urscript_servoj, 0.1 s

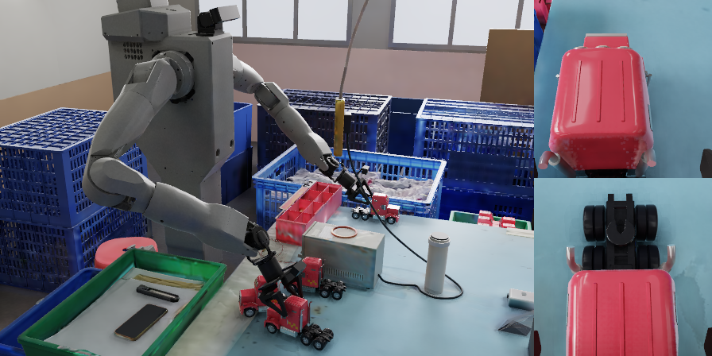R joints -11 -66 47 98 -92 -14 -38, 526 -427 91, 59 -13 -80, -23 -97 -1, 89. L joints 19 65 -58 -89 76 -3 -19, 584 437 92, 82 -1 -57, 0 -100 1, 88. Camera 923 -1714 962, -32 88 -34, 94 34 0
servoj([-0.1970, -1.1452, 0.8214, 1.7188, -1.5977, -0.2452, -0.6614]) # right
rq_move(2) # right
servoj([0.3256, 1.1309, -1.0094, -1.5506, 1.3244, -0.0455, -0.3375]) # left
rq_move(5) # left

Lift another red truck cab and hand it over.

servoj([-0.1999, -1.1396, 0.8238, 1.7126, -1.5882, -0.2456, -0.6635]) # right
rq_move(120) # right
servoj([0.2770, 1.2262, -1.0063, -1.6685, 1.3623, -0.0646, -0.3866]) # left
rq_move(0) # left
